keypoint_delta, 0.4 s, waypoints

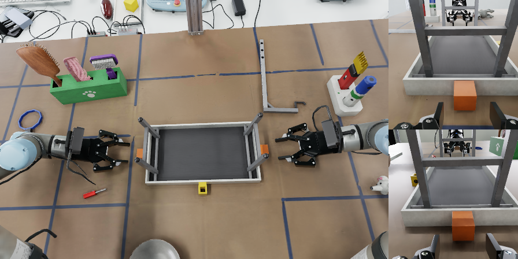R 228 777 270, -94 34 -2, -2 1 100, 58. L -270 775 266, 94 34 1, 1 0 -100, 57. Camera 813, -5 91 41, 100 6 0

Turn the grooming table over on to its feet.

R452515501500500497501500506 L546516501499502495499501504
